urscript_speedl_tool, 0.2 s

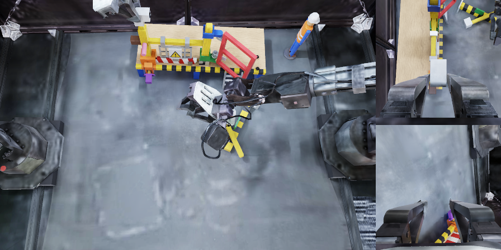R -4 661 256, -72 69 6, -66 -72 21, 33. L -113 513 437, 49 87 -4, -3 -3 -100, 21. Camera 787, 0 95 31, 100 0 0

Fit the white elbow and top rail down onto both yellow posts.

speedl(in_tool([-0.017, -0.075, 0.007, 0.57, 0.11, -0.37]), a=5) # right
rq_move(126) # right
speedl(in_tool([-0.028, -0.017, 0.038, 0.02, -0.01, 0.06]), a=5) # left
rq_move(255) # left
